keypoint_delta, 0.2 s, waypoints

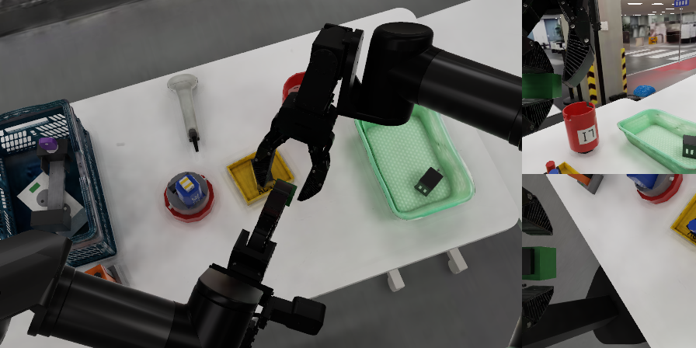R 37 862 313, -24 83 -51, 93 4 -38, 55. L 32 866 299, 36 32 88, -18 95 -27, 25. Camera 1166, 0 93 36, 100 0 0

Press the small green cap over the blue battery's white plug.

R500499501495499501504500497 L499500501504477507495525493
